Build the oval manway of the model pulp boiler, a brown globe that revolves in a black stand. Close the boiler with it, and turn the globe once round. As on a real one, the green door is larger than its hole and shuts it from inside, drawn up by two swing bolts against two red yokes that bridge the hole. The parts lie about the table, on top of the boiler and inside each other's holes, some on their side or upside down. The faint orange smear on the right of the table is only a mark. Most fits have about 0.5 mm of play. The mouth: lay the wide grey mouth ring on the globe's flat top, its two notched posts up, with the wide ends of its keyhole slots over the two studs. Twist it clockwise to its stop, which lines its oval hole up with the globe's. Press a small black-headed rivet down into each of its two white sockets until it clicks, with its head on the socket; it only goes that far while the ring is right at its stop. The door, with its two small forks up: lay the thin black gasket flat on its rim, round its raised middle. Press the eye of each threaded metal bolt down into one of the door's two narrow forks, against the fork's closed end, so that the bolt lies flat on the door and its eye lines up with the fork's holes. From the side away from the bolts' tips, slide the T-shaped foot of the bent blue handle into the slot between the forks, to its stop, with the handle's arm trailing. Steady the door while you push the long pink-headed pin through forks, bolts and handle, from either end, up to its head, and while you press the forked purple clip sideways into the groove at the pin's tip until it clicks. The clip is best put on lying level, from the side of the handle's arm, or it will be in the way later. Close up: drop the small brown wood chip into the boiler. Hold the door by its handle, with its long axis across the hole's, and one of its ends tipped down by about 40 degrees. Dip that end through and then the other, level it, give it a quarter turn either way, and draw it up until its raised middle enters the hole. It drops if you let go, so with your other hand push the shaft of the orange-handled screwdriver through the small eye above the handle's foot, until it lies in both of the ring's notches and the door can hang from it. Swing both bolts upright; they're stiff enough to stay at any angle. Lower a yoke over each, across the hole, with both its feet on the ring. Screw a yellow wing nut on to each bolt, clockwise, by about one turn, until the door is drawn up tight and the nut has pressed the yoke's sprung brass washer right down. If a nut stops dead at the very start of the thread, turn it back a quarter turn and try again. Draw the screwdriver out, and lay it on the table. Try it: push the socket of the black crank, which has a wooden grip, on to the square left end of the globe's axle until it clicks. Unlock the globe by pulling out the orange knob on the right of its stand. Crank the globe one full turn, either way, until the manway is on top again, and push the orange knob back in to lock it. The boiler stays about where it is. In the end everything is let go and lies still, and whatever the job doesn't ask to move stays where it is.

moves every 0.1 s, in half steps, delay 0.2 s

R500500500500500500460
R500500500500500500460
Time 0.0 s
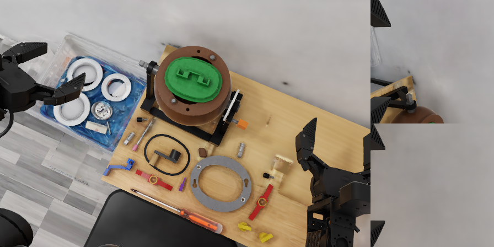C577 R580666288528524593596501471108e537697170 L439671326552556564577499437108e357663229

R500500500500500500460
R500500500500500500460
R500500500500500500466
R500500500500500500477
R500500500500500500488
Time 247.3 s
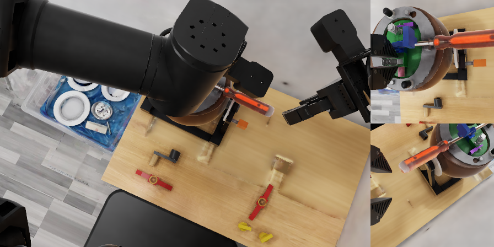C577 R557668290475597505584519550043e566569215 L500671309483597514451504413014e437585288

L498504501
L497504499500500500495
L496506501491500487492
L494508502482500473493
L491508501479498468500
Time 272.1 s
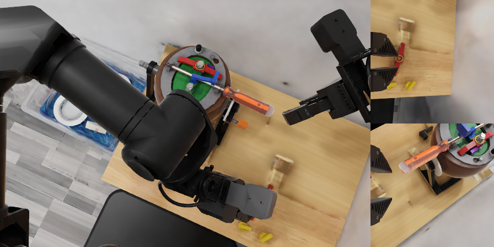C577 R557668290475597505584519550043e566569215 L537688244554583488467508406019e436609299

L489552447492496510500
L495534465496498508500
L497532481
L501532490498498501500
L497536488
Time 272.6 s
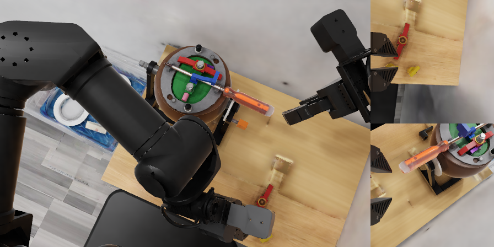C577 R557668290475597505584519550043e566569215 L535698233550586486470502405019e444615298

L501528490499498503500
L500522493
L502516496
L501514497e501526502
L501512497e499526503
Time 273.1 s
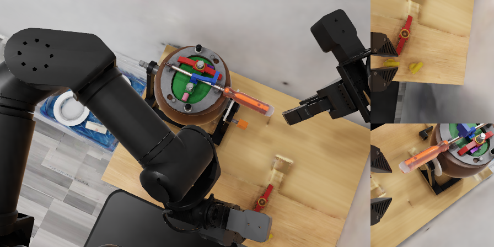C577 R557668290475597505584519550043e566569215 L535705231548586486471501404019e447620298

L502510496
L502510499498498501500
L502510499
L502504499
hold
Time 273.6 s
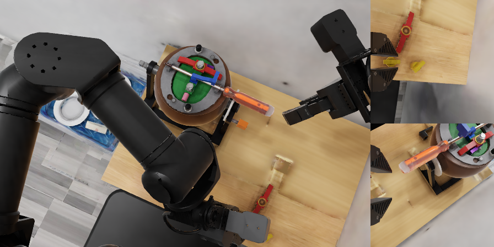C577 R557668290475597505584519550043e566569215 L535708230548586486471500404019e447624298

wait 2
L503510501
L504520502
L500524500
L501514497
L501512497
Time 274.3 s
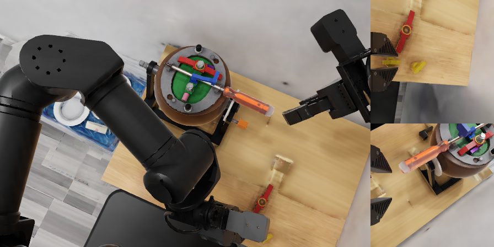C577 R557668290475597505584519550043e566569215 L535711230548587486471500404019e448626298

L502512499e497526499
L500514500e496528501
L503512501
L502512503
L500512500
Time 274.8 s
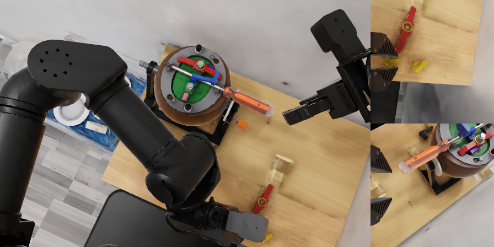C577 R557668290475597505584519550043e566569215 L535714230548587485471500404019e448630298

L499506498
hold
hold
hold
L500500500500500500481
L500500500500500500481
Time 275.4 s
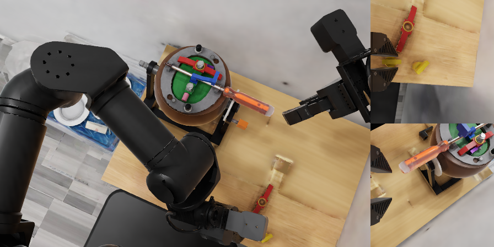C577 R557668290475597505584519550043e566569215 L536716230548587486471500404019e448631298

L500500500500500500487
L500500500500500500493
L500500500500500500493
L500500500500500500493
L500476500
L500450500
L491422530497496495493
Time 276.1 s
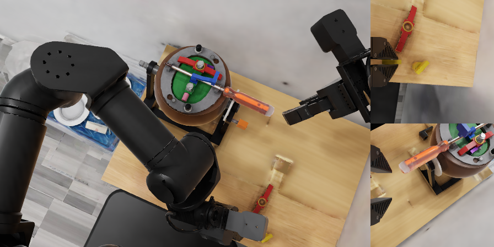C577 R557668290475597505584519550043e566569215 L536716230548587486471500404007e448631298

L477410559492492491493
L471406572489488491493
L471406568490488492493
L477408573492486491493
L482408577494484492493
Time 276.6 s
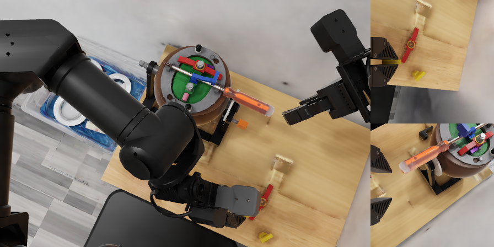C577 R557668290475597505584519550043e566569215 L531698238551584482476494403007e434622301

L489414584497480492493
L497418592502478492493
L504424599504474495493
L508426601507474496493
L512428603507472496493
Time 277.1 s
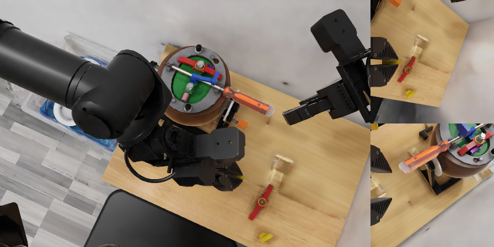C577 R557668290475597505584519550043e566569215 L527675260559580488494490401007e412612300

L510430601507472496493
L509430603507472496493
L509428603507472496493
L503430604505470497493e493460486
L494436603504470499493e494458484
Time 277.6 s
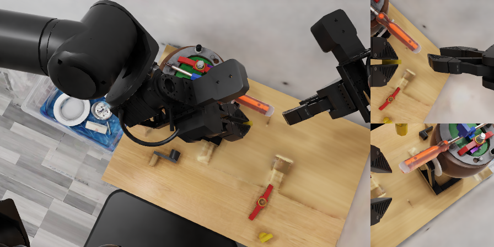C577 R557668290475597505584519550043e566569215 L529658285562578507518495402007e407604297

L477456591503470505493
L463476571500474507493
L456486561500476507493
L472492541501484504493
L466500532499486506493
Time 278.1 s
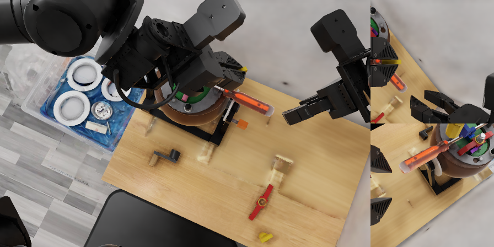C577 R557668290475597505584519550043e566569215 L525647305557579522540497408008e406597294

L449508535497482509493
L446506541497480509493
L458504531496484508493
L475514520496488505493
L485522513499492503493
